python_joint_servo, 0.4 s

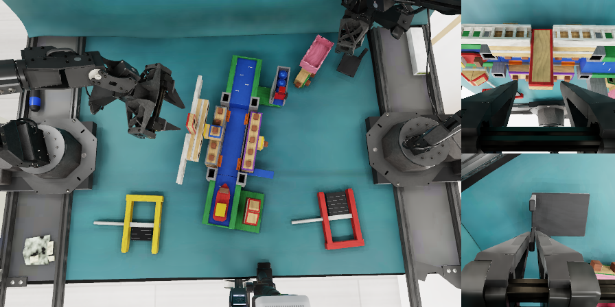R joints -62 12 24 -9 67 152, 288 -336 65, -13 -24 -96, -88 47 1, 4. L joints 19 -17 38 -23 45 -137, 56 126 177, -12 -49 -86, 98 -20 -2, 47. Camera -164 7 800, 21 0 -98, -2 -100 0
right.servo_j([-1.076, 0.214, 0.426, -0.158, 1.172, 2.645])
right.gripper.move(0.004)
left.servo_j([0.324, -0.299, 0.664, -0.397, 0.783, -2.398])
left.gripper.move(0.047)

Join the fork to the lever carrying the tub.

right.servo_j([-1.016, 0.080, 0.240, -0.163, 1.315, 2.156])
right.gripper.move(0.000)
left.servo_j([0.382, -0.465, 0.853, -0.446, 0.773, -2.316])
left.gripper.move(0.049)
